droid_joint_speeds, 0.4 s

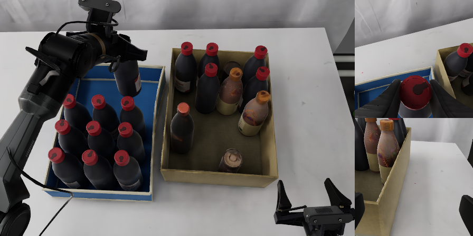R joints 4 2 1 -5 19 4, 180 -294 166, 97 2 -26, 3 -100 2, 100. L joints -20 102 -104 2 50 -5, 467 112 319, 70 -22 -68, -31 -95 -1, 30. Camera -3 0 865, 46 -2 -89, -2 -100 1

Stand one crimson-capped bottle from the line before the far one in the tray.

[0.00, 0.00, 0.00, 0.00, 0.00, 0.00, 0.00, 0.25, -0.17, 0.52, -0.05, -0.36, 0.07, 1.00]
